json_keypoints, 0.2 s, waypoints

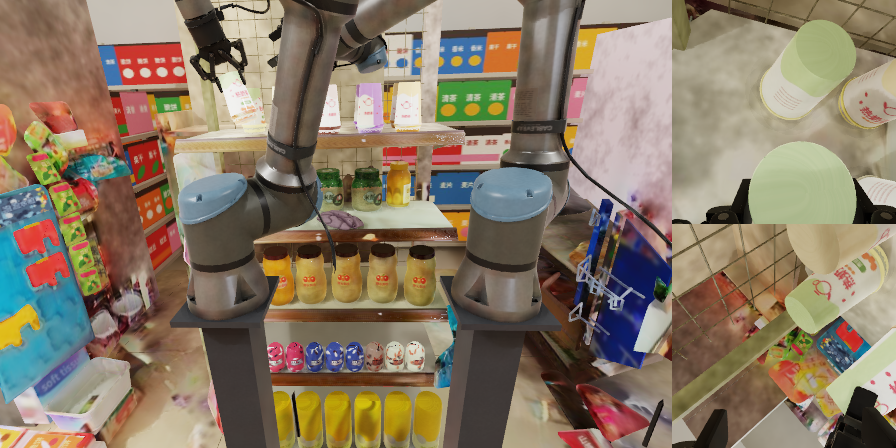R 466 233 217, 36 87 -35, -65 -4 -76, 87. L 427 335 135, 43 -20 -88, 13 -95 28, 61. Camera -565 2 112, 93 6 -36, 5 -100 -3
{"right": {"points": [422.9, 128.7, 258.2, 500.4, 234.8, 257.3, 431.3, 230.7, 175.8]}, "left": {"points": [375.6, 358.8, 240.8, 432.0, 296.4, 146.2, 421.2, 373.1, 123.6]}}

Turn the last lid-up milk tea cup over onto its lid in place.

{"right": {"points": [423.1, 123.5, 258.8, 500.8, 229.6, 257.8, 431.1, 225.4, 175.9]}, "left": {"points": [365.8, 332.8, 229.4, 422.8, 305.7, 125.3, 419.0, 345.8, 120.7]}}
